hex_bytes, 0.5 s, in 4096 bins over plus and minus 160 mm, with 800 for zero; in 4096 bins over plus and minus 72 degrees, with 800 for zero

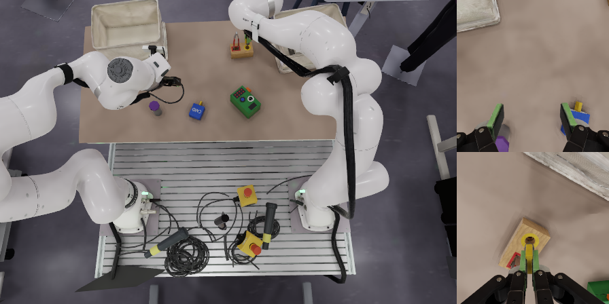R 79 976 793, 0 100 0, 60 0 -80, 9. L -246 949 559, 16 90 40, 99 -13 -11, 74. Camera 1069, -1 96 28, 100 1 0

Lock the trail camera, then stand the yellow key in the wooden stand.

7F27FE8A68027F781AFFF800800800800800800197
